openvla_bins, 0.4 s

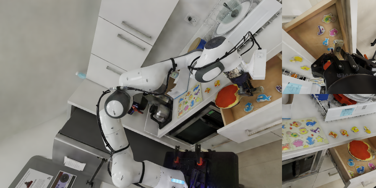R 524 -15 655, 74 51 44, -37 85 -37, 36. Camera 567, -89 -43 -16

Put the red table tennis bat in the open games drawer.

162 144 135 136 131 130 1
